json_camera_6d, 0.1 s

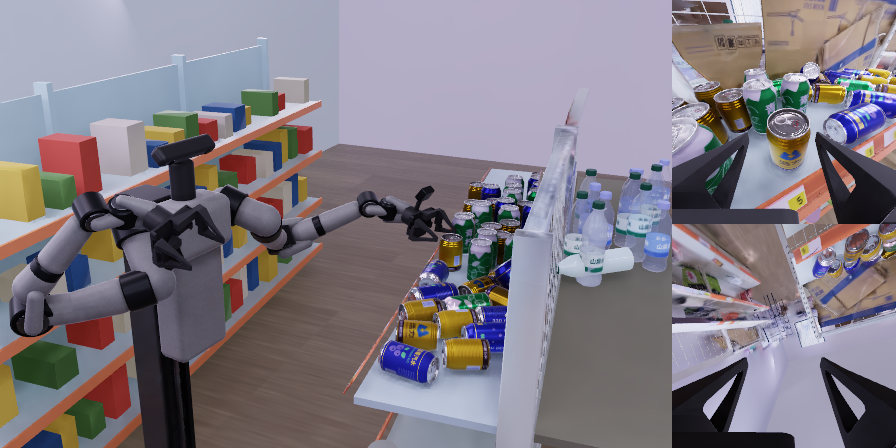R -256 53 1363, 81 50 -32, 58 -55 61, 89. L 303 28 1987, 69 42 -59, -71 26 -65, 81. Base. Camera 795, 0 -94 -34
{"right": {"position": [-0.256, 0.053, 1.363], "rotation": [-0.128, 0.675, 0.727, 0.576, -0.546, 0.608], "gripper": 0.089}, "left": {"position": [0.303, 0.028, 1.987], "rotation": [0.124, -0.871, -0.476, -0.711, 0.256, -0.655], "gripper": 0.081}, "base": [0.000, 0.000, 0.000]}

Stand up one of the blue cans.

{"right": {"position": [-0.256, 0.053, 1.363], "rotation": [-0.126, 0.675, 0.727, 0.576, -0.547, 0.608], "gripper": 0.089}, "left": {"position": [0.287, -0.007, 1.981], "rotation": [0.112, -0.846, -0.521, -0.744, 0.276, -0.608], "gripper": 0.082}, "base": [0.000, 0.000, 0.002]}
